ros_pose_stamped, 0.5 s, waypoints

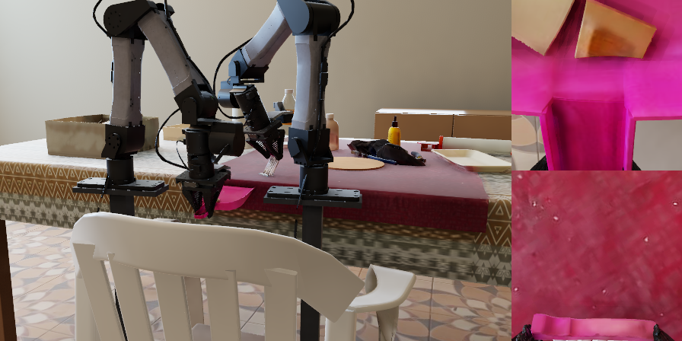R 210 -102 55, 33 -33 -89, -66 -75 3, 49. L -26 14 -44, 14 -1 -99, -15 -99 -2, 26. Camera -1063 -323 261, 96 20 -19, 21 -98 0
right_pose: {position: {x: 0.2095, y: -0.1024, z: 0.0553}, orientation: {x: 0.909, y: -0.341, z: 0.217, w: 0.097}}
right_gripper: {position: 0.0490}
left_pose: {position: {x: -0.0256, y: 0.0140, z: -0.0444}, orientation: {x: -0.995, y: 0.076, z: -0.071, w: 0.002}}
left_gripper: {position: 0.0264}

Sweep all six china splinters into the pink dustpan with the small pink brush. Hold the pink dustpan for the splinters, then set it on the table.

right_pose: {position: {x: 0.1570, y: -0.0470, z: 0.0503}, orientation: {x: 0.927, y: -0.311, z: 0.192, w: 0.083}}
right_gripper: {position: 0.0074}
left_pose: {position: {x: -0.0130, y: 0.0125, z: -0.0407}, orientation: {x: -0.992, y: 0.075, z: -0.104, w: -0.004}}
left_gripper: {position: 0.0000}
